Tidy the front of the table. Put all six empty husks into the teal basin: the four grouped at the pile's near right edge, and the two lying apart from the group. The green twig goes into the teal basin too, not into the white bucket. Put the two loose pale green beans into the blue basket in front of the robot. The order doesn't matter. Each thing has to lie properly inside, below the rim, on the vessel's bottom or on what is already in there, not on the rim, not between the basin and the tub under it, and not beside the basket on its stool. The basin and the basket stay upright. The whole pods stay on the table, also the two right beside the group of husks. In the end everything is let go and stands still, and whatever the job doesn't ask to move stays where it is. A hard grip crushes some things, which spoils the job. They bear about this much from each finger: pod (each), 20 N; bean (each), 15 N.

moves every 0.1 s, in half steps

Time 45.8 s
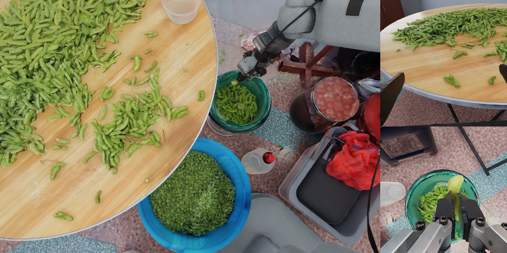C577 R547709337476596488446497584008e619578301 L422654195450529582585498552100e531663085

R550626537517498491500e488566519
R541628532515500492500
R537630525517500491500
R532632524518500492500e467572516
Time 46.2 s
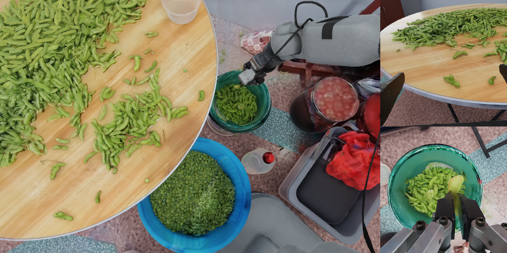C577 R554735343480598500446489583008e613591305 L422654195450529582585498552100e531663085

R531634520518502492500e469582513
R528636517518502492500
R520634513518500492500
R523634513518502492500
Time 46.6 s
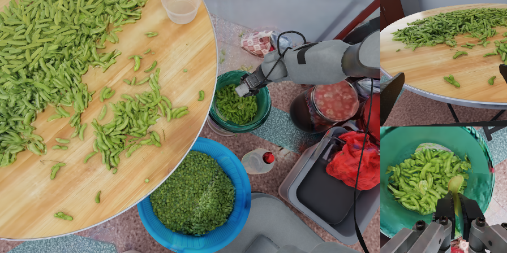C577 R558761347485598513446481582008e604608306 L422654195450529582585498552100e531663085

R522636512518504492500e464612489
R520636510519504493500e468622479
R516636509521502495500
R516636506519502493500
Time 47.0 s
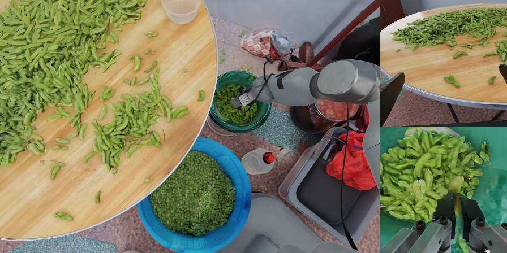C577 R560788349489596527446472580008e596631301 L422654195450529582585498552100e531663085

R515620508518504495500
R516602512518504495500e477618436
R516576515514502496500e486598438
R511562512513502498500
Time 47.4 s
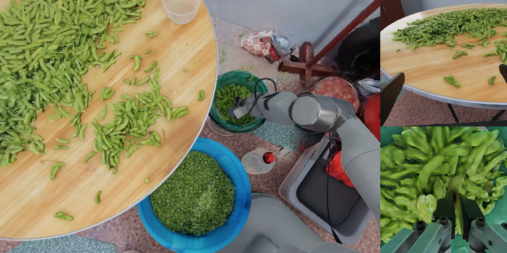C577 R561807349492593536447466577008e589652290 L422654195450529582585498552100e531663085

R509540517510502498500
R506528508506502500500
R509510511
R506502508
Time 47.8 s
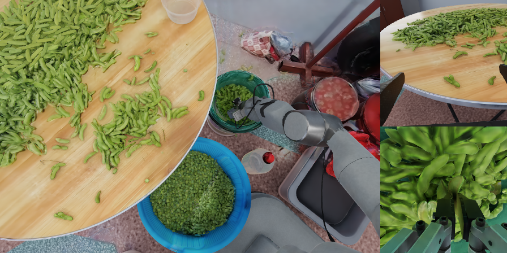C577 R562812350493592539447463576008e587660283 L422654195450529582585498552100e531663085

R503500506
hold
hold
hold
hold
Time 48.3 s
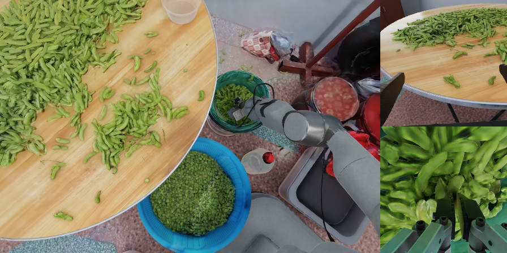C577 R562812351493592539447463576008e587660283 L422654195450529582585498552100e531663085

R500500500500500500513
R500500500500500500513
R500500500500500500510
hold
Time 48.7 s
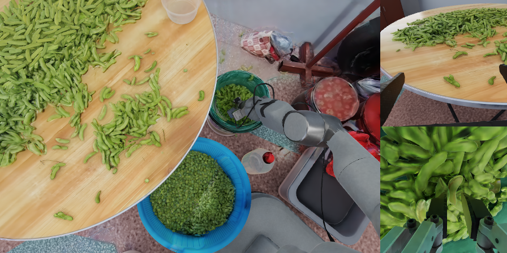C577 R562812351493592539447463576019e587661283 L422654195450529582585498552100e531663085

hold
hold
hold
R499476499497498500500
R499452499494498500500
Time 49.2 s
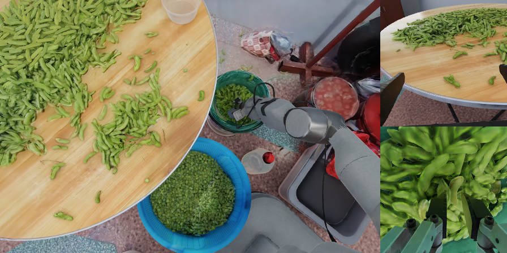C577 R562810350493592538447464577020e589656287 L422654195450529582585498552100e531663085

R497418503490498502500
R493402493485498502500
R488384489480496504500
R487372488479496505500e570380550
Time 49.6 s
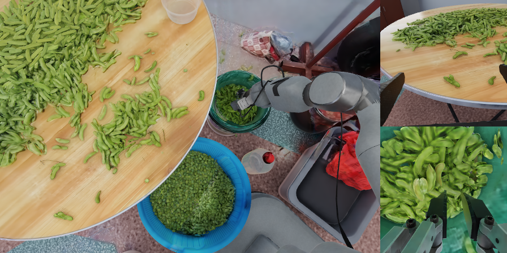C577 R562793350491595529447471580020e595636300 L422654195450529582585498552100e531663085

R487366491481496507500e581386536
R481364491482498508500
R474366487482496508500
R478364488482496508500
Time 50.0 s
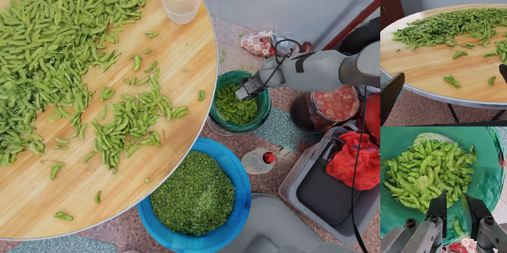C577 R560763348487598514446481582020e612613305 L422654195450529582585498552100e531663085

R482366490483496506500e575434492
R481366491483494506500e572448487
R470366489483496509500
R466364490483496509500
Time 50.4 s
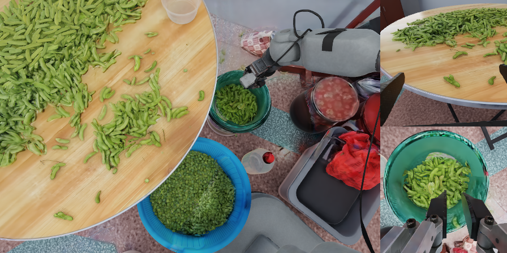C577 R557737344483599499444491583020e624602303 L422654195450529582585498552100e531663085

R467366486483496509500
R464368486485496511500e542480484
R458372478485496511500e535490486
R454374477485496511500
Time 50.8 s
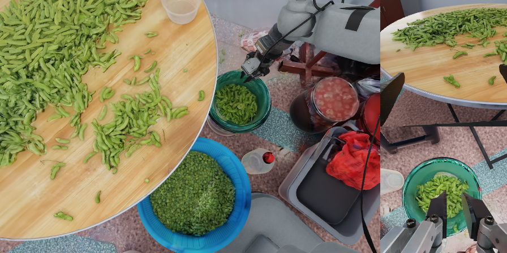C577 R551711339478597486442499582020e631597300 L422654195450529582585498552100e531663085

R442378469485496511500
R437384465488496511500
R427400453489496509500
R415410442489496509500e486494506
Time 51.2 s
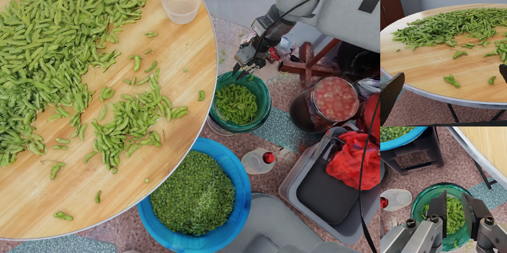C577 R540692332473593477441503581020e631594300 L422654195450529582585498552100e531663085

R406432431493496507500e475500510
R399450427495498506500
R395476419
R393490419
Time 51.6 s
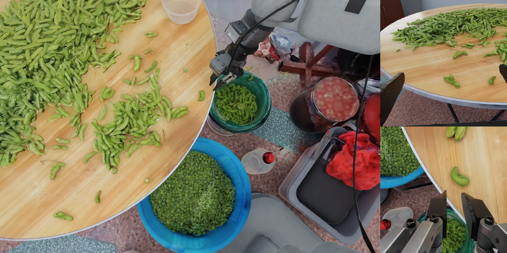C577 R517681317469591473441504580020e623593303 L422654195450529582585498552100e531663085

R408506425
R422512435e448516512
R442514453501502499500e459518509
R451514461
